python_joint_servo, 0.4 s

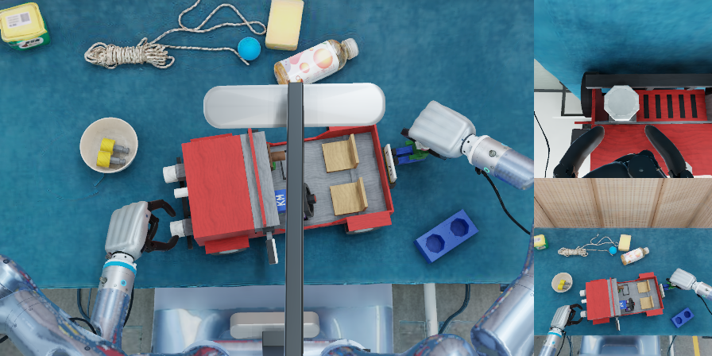R joints 48 -75 -12 -49 -116 61 24, 432 -293 97, -26 19 -95, 57 82 2, 22, tips -30 99 110, -51 116 132, -53 87 95, -55 85 65, -70 83 53. L joints -32 -94 21 -110 53 99 4, 270 195 88, 14 -86 -50, 99 16 1, 37, tips 22 98 119, 45 124 139, 38 76 82, 48 75 63, 62 70 51. Camera 49 14 1346, 25 0 -97, 0 -100 0
right.servo_j([0.835, -1.301, -0.203, -0.862, -2.016, 1.058, 0.424])
right.gripper.move(0.022)
right.move_thumb(-0.030, 0.099, 0.110)
right.move_index(-0.051, 0.116, 0.132)
right.move_middle(-0.053, 0.087, 0.095)
right.move_ring(-0.055, 0.085, 0.065)
right.move_little(-0.070, 0.083, 0.053)
left.servo_j([-0.561, -1.633, 0.360, -1.925, 0.923, 1.731, 0.074])
left.gripper.move(0.037)
left.move_thumb(0.022, 0.098, 0.119)
left.move_index(0.045, 0.124, 0.139)
left.move_middle(0.038, 0.076, 0.082)
left.move_ring(0.048, 0.075, 0.063)
left.move_little(0.062, 0.070, 0.051)

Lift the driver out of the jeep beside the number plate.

right.servo_j([0.812, -1.315, -0.199, -0.896, -2.002, 1.033, 0.384])
right.gripper.move(0.000)
left.gripper.move(0.043)
